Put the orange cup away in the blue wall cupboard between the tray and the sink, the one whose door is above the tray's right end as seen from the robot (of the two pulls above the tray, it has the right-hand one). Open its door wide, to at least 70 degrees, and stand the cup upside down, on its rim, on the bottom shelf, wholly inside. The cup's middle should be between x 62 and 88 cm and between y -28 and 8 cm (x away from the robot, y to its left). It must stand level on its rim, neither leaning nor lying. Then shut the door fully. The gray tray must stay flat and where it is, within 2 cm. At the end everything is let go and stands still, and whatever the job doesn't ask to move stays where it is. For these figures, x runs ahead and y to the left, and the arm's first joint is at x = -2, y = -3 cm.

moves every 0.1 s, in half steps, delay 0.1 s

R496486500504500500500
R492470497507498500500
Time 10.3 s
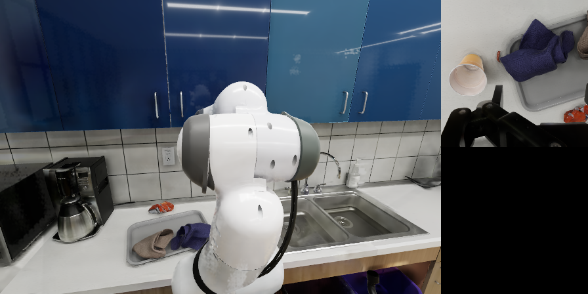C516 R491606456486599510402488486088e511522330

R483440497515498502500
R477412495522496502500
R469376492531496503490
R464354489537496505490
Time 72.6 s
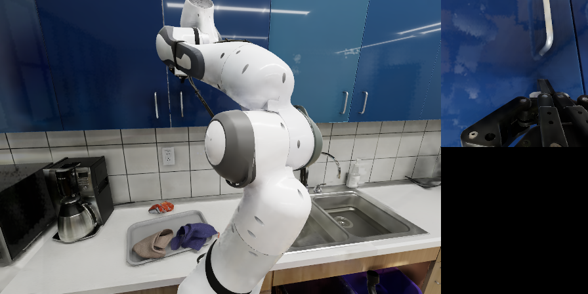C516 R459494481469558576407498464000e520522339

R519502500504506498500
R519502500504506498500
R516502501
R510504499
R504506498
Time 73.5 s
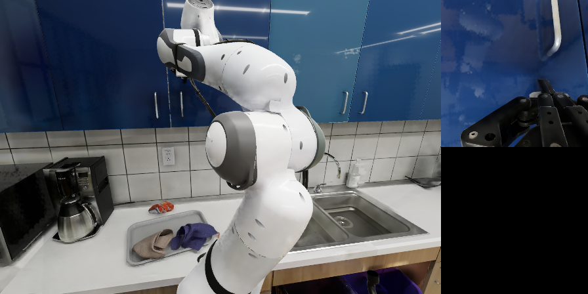C516 R461494481472557578406500466000e520522337

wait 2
R504500490
R506500480
R512500458500498500514
R517500440500498500505
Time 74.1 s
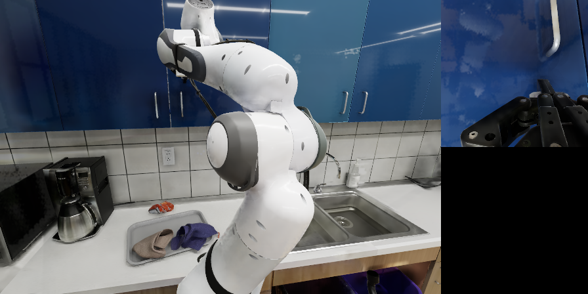C516 R461494480472556578406500466002e521523336

R525502416500500500540
R529506398498500499540
R530510396496500500540
R531514399494500498540
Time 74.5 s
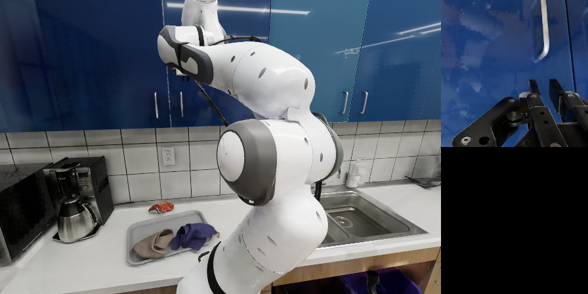C516 R464492470472554579406500466023e526525329

R527516420494500498540
R521518440494500498540
R515518465494500498540
R511516483495500497533
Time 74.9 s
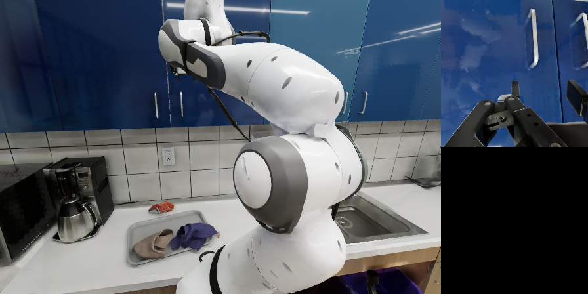C516 R467492458471554579406500465060e531528321

R507514493495500497523
R505512496495502497514
R504510498495502497505
R506508499
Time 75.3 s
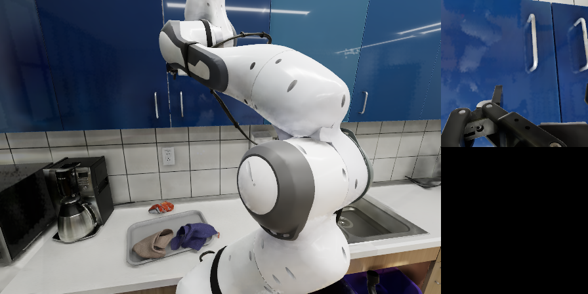C516 R467493457471555578406500465088e532529320

R506504499
R504502500
hold
R500496500
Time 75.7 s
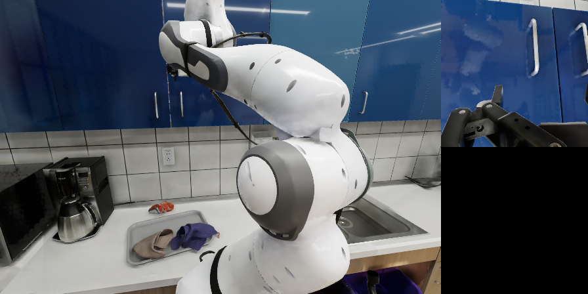C516 R468494456472556578406500466088e532529320

R500494500
R500494500
R499494502
R499496502
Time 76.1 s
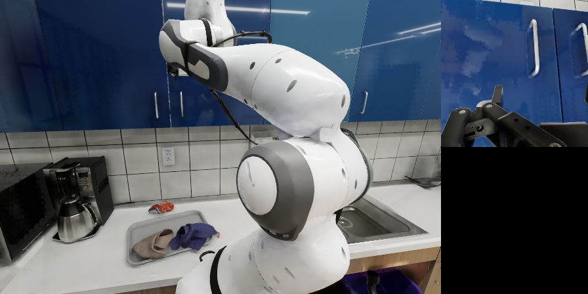C516 R468494456472557578406500466088e531529320

R498498503
R498500503
R498500503
R498500503
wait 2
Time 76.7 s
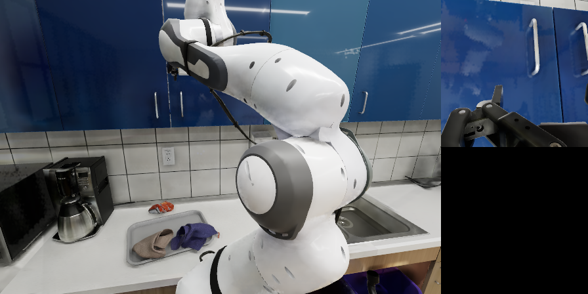C516 R468494456472557578406500466088e531529320

hold
hold
hold
hold
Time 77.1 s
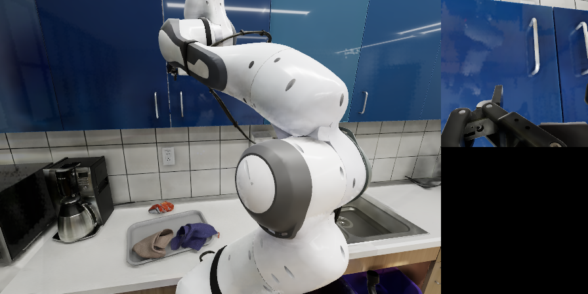C516 R468494456472557578406500466088e531529320

hold
hold
hold
hold
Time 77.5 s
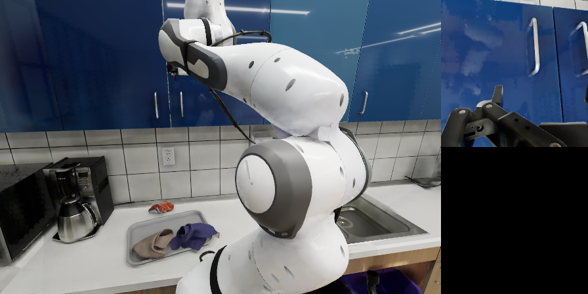C516 R468494456472557578406500466088e531529320

hold
hold
hold
hold
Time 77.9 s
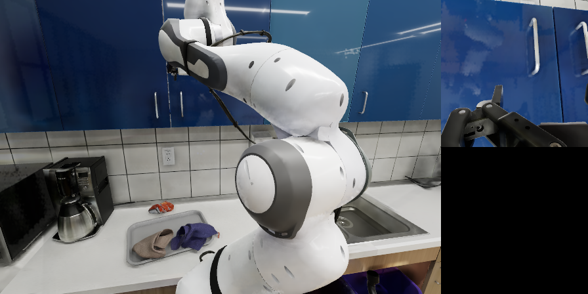C516 R468494456472557578406500466088e531529320

done
